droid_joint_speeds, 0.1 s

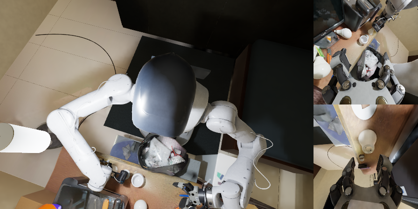R joints 20 -48 -32 -96 -12 -30 70, 418 -250 98, 0 -16 -99, 100 -7 1, 66. L joints 75 -38 -90 -119 -6 -15 -65, 381 161 286, 31 -82 -48, -73 -53 44, 94. Camera 242 15 1123, -30 -10 -95, -30 95 0

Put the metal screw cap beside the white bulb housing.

[-0.03, 0.80, 0.01, -0.15, -0.47, -0.45, -0.78, 0.46, 0.00, 0.00, 0.00, 0.00, 0.00, 0.00, 0.00, 0.21]
